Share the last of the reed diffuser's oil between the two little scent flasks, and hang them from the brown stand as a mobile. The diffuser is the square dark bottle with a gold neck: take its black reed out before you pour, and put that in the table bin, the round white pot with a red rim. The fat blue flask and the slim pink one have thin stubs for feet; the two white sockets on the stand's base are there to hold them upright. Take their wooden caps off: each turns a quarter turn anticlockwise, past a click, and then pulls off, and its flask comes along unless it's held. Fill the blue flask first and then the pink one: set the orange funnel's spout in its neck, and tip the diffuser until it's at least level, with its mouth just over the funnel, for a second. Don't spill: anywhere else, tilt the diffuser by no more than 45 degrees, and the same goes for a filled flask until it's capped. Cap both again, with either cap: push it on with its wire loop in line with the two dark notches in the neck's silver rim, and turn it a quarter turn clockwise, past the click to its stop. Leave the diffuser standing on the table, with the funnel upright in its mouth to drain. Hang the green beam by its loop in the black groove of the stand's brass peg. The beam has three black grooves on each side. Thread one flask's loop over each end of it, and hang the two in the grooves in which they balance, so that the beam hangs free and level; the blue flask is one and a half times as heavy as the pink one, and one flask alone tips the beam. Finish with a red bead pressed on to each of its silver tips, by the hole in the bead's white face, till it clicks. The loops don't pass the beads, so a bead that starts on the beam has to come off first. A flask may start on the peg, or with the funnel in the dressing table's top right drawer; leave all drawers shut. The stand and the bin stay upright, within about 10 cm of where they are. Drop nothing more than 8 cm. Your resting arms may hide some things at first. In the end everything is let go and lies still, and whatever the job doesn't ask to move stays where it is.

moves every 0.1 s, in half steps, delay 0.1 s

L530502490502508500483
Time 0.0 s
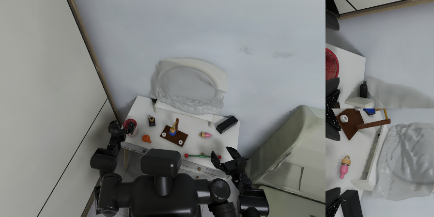C556 R579757360470527592595503530083e581720219 L435759409507529595600502492082e424784287

L559504481502516498483
L573506474502518498485
L573504474502518498491e466488464
L575506474502520498500e456484464
L571510474502520500500
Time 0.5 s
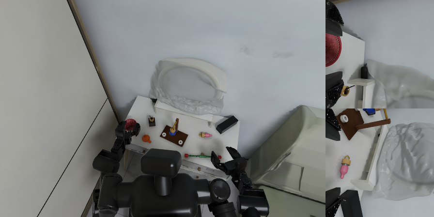C556 R579757360470527592595503530083e581720219 L449759405519527594598501480065e421783281

L573510474502520498500
L575508472502520498500
L573506474502518498500
L573506474502520498500
L575504472502520498500e470486494
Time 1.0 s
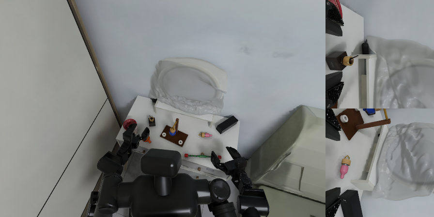C556 R579757360470527592595503530083e581720219 L467761399535525590593500464065e416781276

L573506472502518500500e470486498
L575508472502520500500
L573508474502520498500
L571508476502518498500
L571506476502518498500
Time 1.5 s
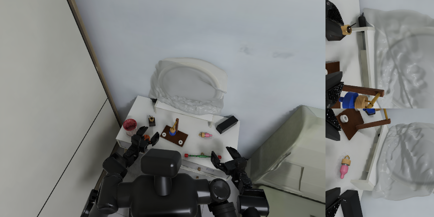C556 R579757360470527592595503530083e581720219 L484762392549522584586499449065e411779276

L573504474502520498500
L567504476502518498500
L543504486502512498500e487496515
L535504488502510500500e487494515
L533504488502508500500
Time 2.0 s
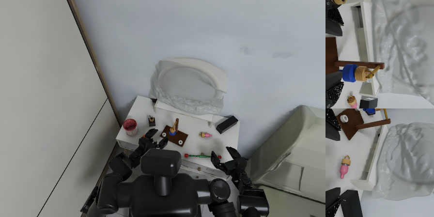C556 R579757360470527592595503530083e581720219 L499763387561520577579499438065e410779279

L535500488502508500500
L528502490502508500500
L522500493500506500500
L518502493500504500500
L516500495500504498500e493496510
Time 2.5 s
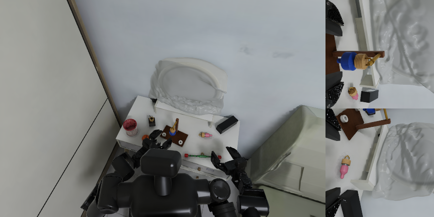C556 R579757360470527592595503530083e581720219 L506764385565519573575500434065e410779281

L516500495502504498500e491496511
L514502495502504500500
L514502495
L508502498
hold
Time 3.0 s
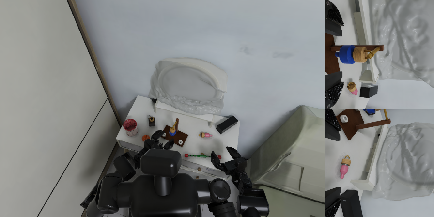C556 R579757360470527592595503530083e581720219 L509764383567518572573499432065e409778283

hold
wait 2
L511500511498500502500
L519502521
L521500521
L515502515500500502500
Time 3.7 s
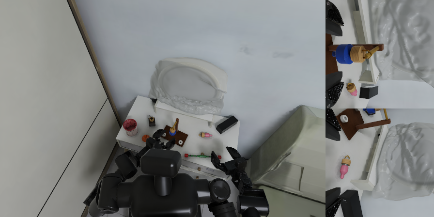C556 R579757360470527592595503530083e581720219 L512764386567519572573499432065e412780286

L511502511
L511502511
L511504511
L511504511
L511502511
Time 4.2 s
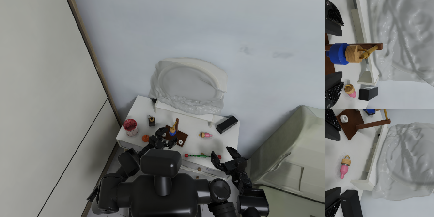C556 R579757360470527592595503530083e581720219 L514765389567519572573500432065e415781290

L506502508
L502502504498500500460
L500502502498500500460
L500500502500500500460
L498500502500498500460
